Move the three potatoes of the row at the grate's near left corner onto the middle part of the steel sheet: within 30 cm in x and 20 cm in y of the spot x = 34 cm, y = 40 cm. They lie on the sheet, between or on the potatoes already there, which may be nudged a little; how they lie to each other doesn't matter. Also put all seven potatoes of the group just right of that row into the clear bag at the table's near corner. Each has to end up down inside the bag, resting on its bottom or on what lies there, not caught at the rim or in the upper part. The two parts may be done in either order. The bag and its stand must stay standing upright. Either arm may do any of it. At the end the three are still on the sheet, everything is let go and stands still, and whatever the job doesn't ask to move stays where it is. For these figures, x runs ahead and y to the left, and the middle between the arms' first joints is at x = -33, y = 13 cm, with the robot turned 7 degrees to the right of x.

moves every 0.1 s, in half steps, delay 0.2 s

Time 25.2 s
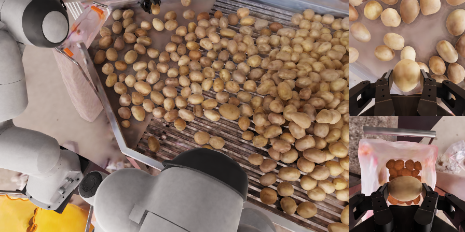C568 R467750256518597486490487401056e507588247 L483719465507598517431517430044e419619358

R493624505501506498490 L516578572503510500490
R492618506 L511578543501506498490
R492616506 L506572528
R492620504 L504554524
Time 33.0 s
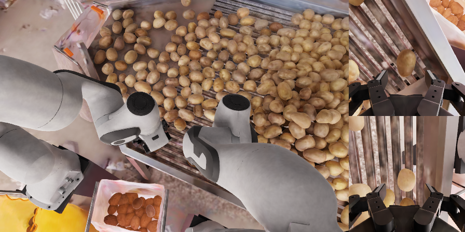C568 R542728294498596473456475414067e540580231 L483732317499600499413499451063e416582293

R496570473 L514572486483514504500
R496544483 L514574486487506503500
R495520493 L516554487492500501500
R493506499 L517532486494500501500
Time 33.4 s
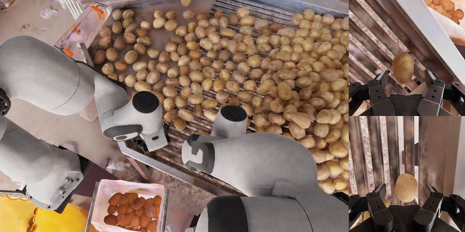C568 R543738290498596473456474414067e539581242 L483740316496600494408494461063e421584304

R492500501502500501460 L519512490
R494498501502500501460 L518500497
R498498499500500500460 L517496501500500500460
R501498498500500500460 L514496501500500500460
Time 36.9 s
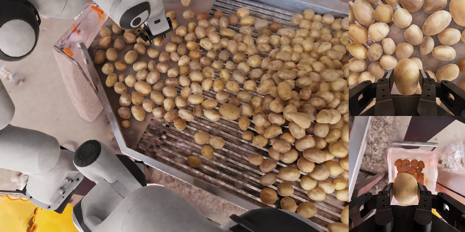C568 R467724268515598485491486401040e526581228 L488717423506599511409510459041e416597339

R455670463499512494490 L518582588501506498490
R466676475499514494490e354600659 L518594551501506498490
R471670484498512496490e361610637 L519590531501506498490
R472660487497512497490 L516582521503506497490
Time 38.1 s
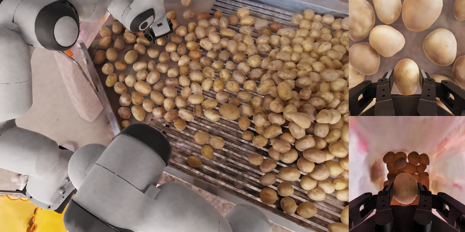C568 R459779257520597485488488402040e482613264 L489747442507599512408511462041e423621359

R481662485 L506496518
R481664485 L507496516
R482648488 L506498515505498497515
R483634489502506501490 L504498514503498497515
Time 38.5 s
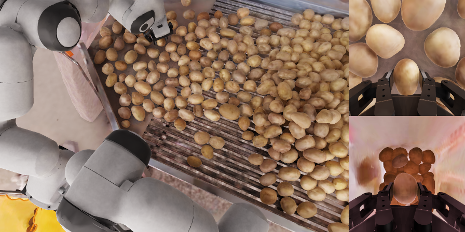C568 R459797255520597485487487402040e471630266 L489749442507599512408511462041e423623360

R484598492502506501490 L504498508501500498515
R482566493503506503490 L502498504501500498509
R484540494503506503490
R484526494503506503490
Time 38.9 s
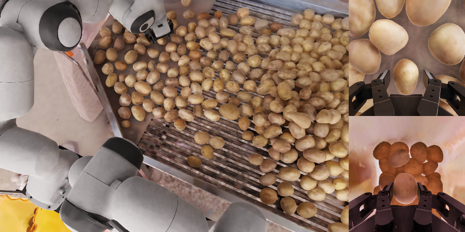C568 R459813254521597485488487402040e466645266 L490749444508599514409513462056e424624360

R487520494502506501518
R489518494502506501518
R492518494500504500518
R497516495499504502512
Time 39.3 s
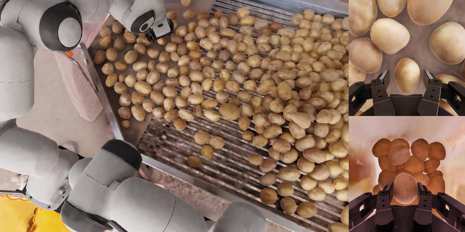C568 R458815254520597485487488402043e465648266 L490749445508599514409513462056e424624360

R499512494
R501506496
R500502497
hold
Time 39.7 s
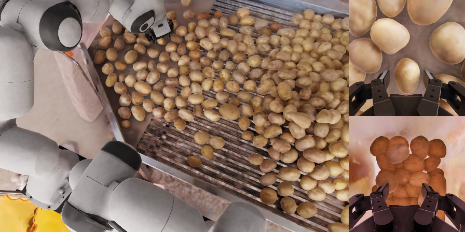C568 R457817254519597485485488402058e465650265 L490749445508599514409513462056e424624360

R497494500
R497494500
R500494500
R500494500
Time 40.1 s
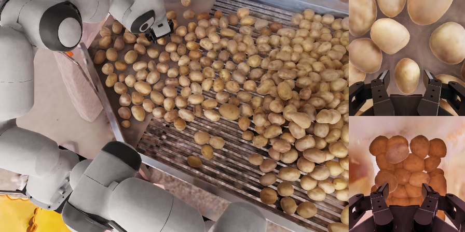C568 R457818254519597485485488402058e465650266 L490749445508599514409513462056e424624360

R500494500
R503496500
R503496500
R503496500
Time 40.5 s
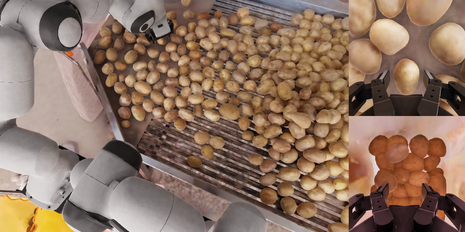C568 R457817254519597485485488402058e465650266 L490749444508599514409513462056e424624360

R501496498
R501496498
R503496500
R503496500
R504496501
R504496501
R504498501
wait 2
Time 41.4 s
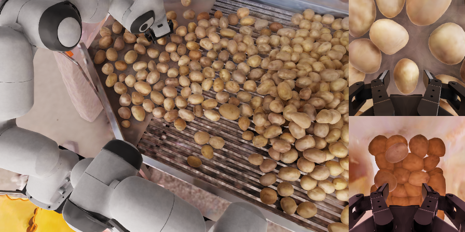C568 R457817254518597485485487402058e465650266 L490749444508599514409513462056e423624360

R502466504 L500468500
R502434507 L500436500
R502392510501498498493 L495386493
R503360513501498498493 L487348484
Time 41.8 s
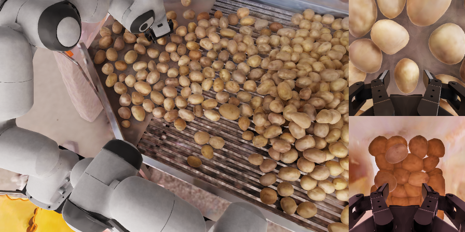C568 R457816254518597485485487402058e466648266 L490747445509599514409514462056e423622359

R504338511500498497491 L468332453496500505512
R507330511 L451328424495500503512
R511328509498500499494 L434358394495502503519
R513330506 L424386378493502505511
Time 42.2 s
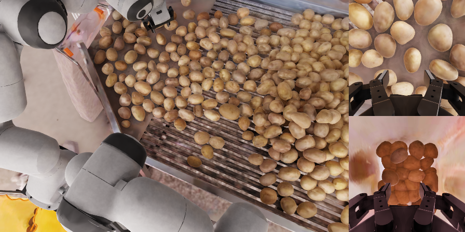C568 R456799256519597485485488402048e471632266 L490727444510598516409515461063e419611353

R515332504 L424418381493502505517
R514334501 L433438393495502503509
R513326503504500498500 L453462425496502502507
R512318505507502498500 L473478454
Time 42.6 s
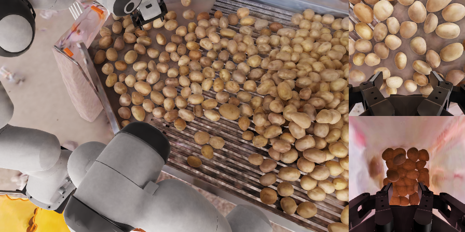C568 R456775257519597485485488402045e485610264 L482709431509598516409514461082e413595338

R514304511511504499500 L489490478
R516294518514506499500 L500496490
R542306550516510503508 L507498498495504496500
R565324579515512507508 L506498502
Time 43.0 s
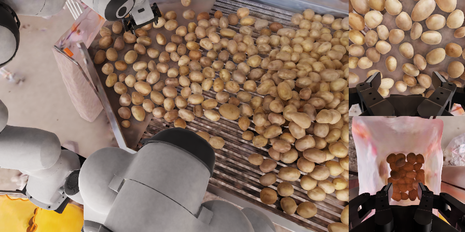C568 R456750259520597487484490402045e503592252 L476706423506599515409512461085e411590329

R595364612513514513515 L505498504
R612400631507516516510 L505498504
R624430636504518517515 L505498504
R628450634502518517507 L505498504
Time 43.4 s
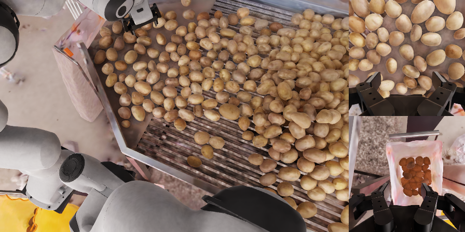C568 R465725272518598493479497402059e523581231 L476706423508599514408513462085e410590329

R631464624502518517510 L505498504
R635472616503518515500 L503498505
R644482608505520512505 L502500504
R651490603508520509500
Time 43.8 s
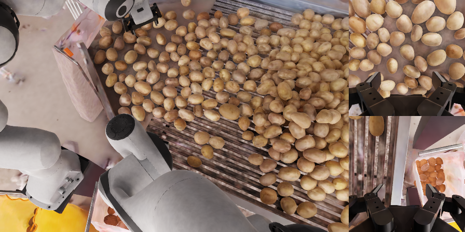C568 R487717293509599493469497405073e534580224 L477705423508599514408513462085e410590329

R655498599511520509500
R657504596511520509500
R643524587511520509500
R629544580509518508500
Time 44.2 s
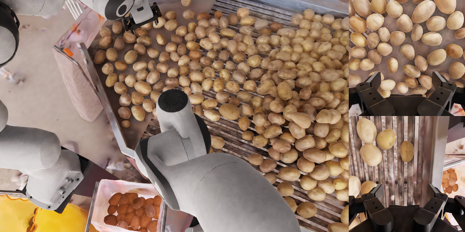C568 R512715308504600495458497410076e538580224 L477705423508599514408513462085e410590329

R586572563507512504500
R550592549504506501500
R519576536
R501552530
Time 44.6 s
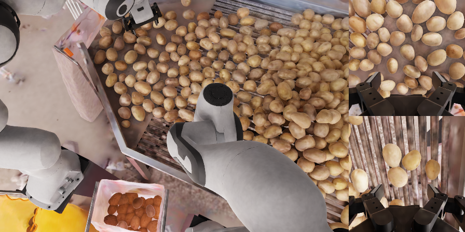C568 R531720316500600500449499414076e539580229 L477705423508599513408513462085e411590330

R496528527
R493510531
R493504531
R491502529
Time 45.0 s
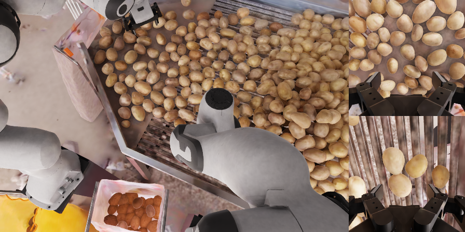C568 R533727317501600498449499414076e538580239 L477705423508599513408513462085e411590330

R492504522
R493506515
R495508506
R497506503
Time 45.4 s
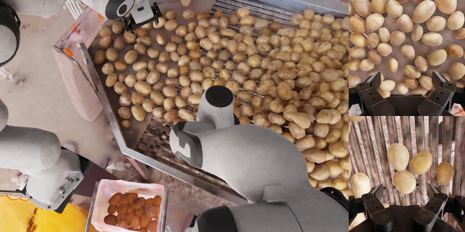C568 R533727320500600500449500414076e537581241 L477705423508599513408513462085e411590330

hold
hold
R501496498
R501496498
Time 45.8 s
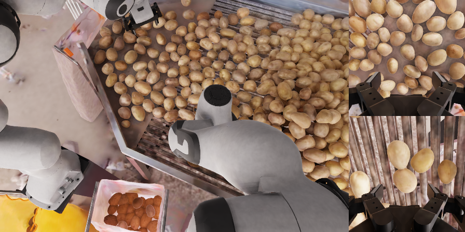C568 R532728321500600500449500414076e537581243 L477705423508599513408513462085e411590330

R500496497
R500496497
R500496497
R500496497
R500496497
R500496497
R500496497
R498498496
R499500494
R499500494
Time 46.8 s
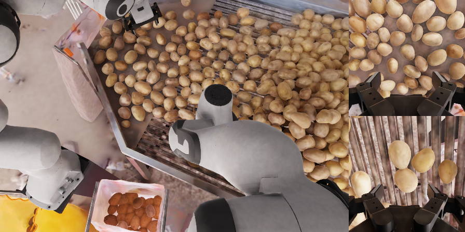C568 R532728321500600500449500414076e537581243 L477705423508599513408513462085e411590330

R499502494
R499500494
hold
hold
hold
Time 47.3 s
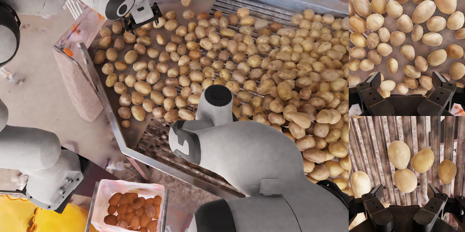C568 R532728321500600500449500414076e537581242 L477705423508599513408513462085e411590330

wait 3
R500532500
R500562503
R501586506
R501600508
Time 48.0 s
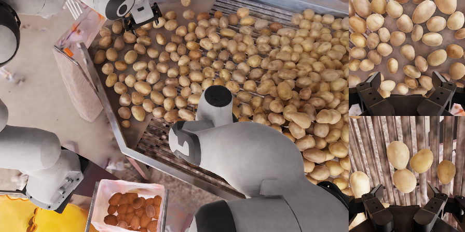C568 R532728320500600500449500414076e537581243 L477705423508599513408513462085e411590330

R501582511
R501558514
R498534519
R497518523
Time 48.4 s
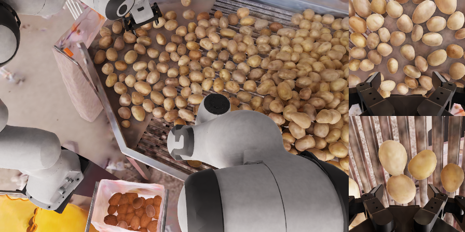C568 R532738318499600499449499414076e534584253 L477705423508599513408513462085e411590330

R497510523503500500460
R496510520503500500460
R499512514501500498460
R501512508500500500460
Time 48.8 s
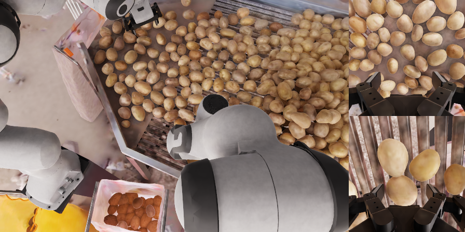C568 R532740319500600500449500414068e533585256 L477705423508599513408513462085e411590330

R502510504498500499460
R502506501498500499460
R503506500498500499460
R501506498498500499460
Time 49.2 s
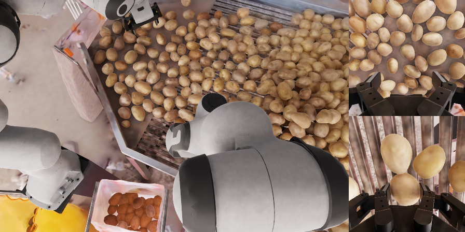C568 R532741321500600500449500414047e533585258 L477705423508599513408513462085e411590330

R501506498
R501506498
R501506498
R501506498
R501476498
R501444498
R489396491498498499490
R477350481
R432346454497494497490
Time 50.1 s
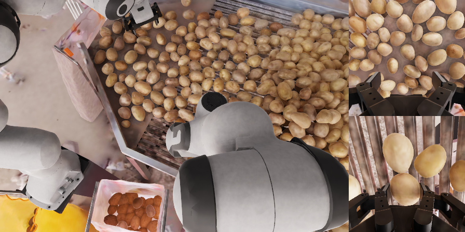C568 R532739322500600500450500414047e533585255 L477705423508599513408513462085e411590330

R395358426498490496490
R361400401495486493490
R349442384494484492490
R353472374493482489490
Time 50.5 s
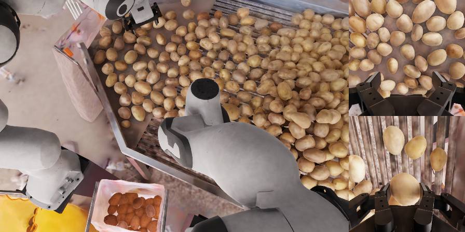C568 R520721320500600498454498411047e536580238 L477705423508599513408513462085e411590330

R360490372490484490490
R371500368489484488490
R380504365489484488490
R395514357487482487490
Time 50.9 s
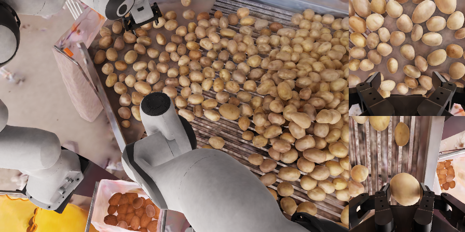C568 R494717304504600495466496406047e535580227 L477705423508599513408513462085e411590330

R405524352486482486490
R417538349484482484490
R426550351486482483490
R439576370487484484490
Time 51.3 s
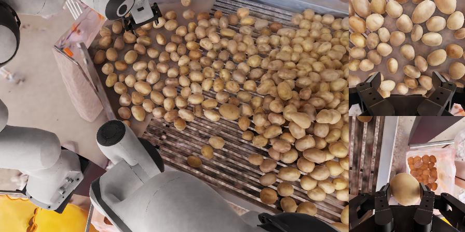C568 R474720282509599490478492403047e531580227 L477705423508599513408513462085e411590330

R447596389489488485490
R463624428493496489490
R479644457496502492490
R493656484501506493490
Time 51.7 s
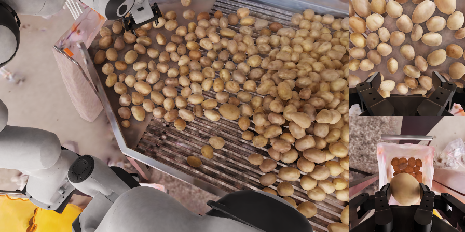C568 R464731261516598485488487402047e521582233 L477705423508599513408513462085e411590330

R499658494501508493490e369590641
R502650501502506494490e378598620
R500638503501506496490
R499626507501506496490
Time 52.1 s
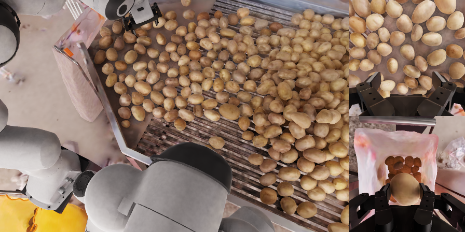C568 R462752256518597485488487402047e503590249 L477705423508599513408513462085e411590330

R496616507503504497490
R495612509
R494610508
R495616506
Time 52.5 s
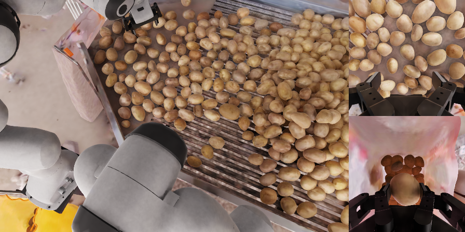C568 R463771255518597483486486402047e488605261 L477705423508599513408513462085e411590330

R495620506
R496626505
R496630505
R493630505
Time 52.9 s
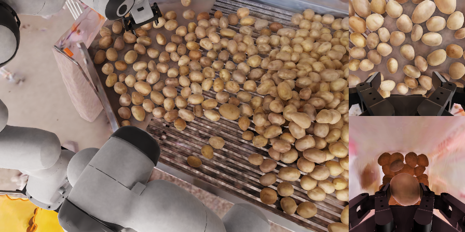C568 R463788253518597483486486402047e476621265 L477705423508599513408513462085e411590330

R492630506
R489614507
R488600511
R487564513
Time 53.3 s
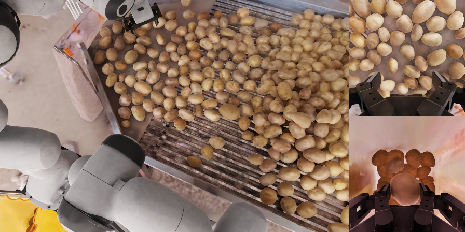C568 R463806252519597483486486402047e468639266 L477705423508599513408513462085e411590330

R486532517
R486508520
R486492520506500499490
R488486521506500499518
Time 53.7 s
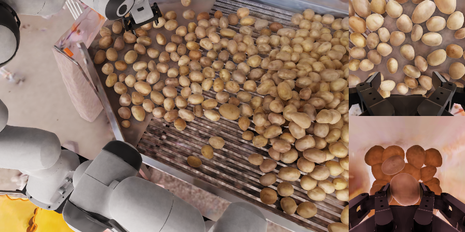C568 R463818250519597483486485402047e465651266 L477705423508599513408513462085e411590330

R492486516506500499518
R497486510503500500518
R500488503501500498512
R506492499
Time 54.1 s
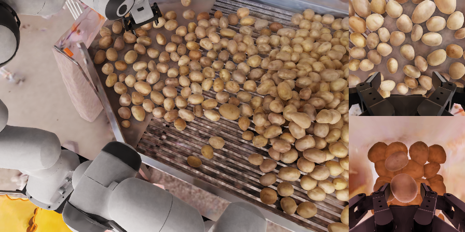C568 R461818253518597485485487402057e465651265 L477705423508599513408513462085e411590330

R510494498
R511496496
R508496496
R504498498
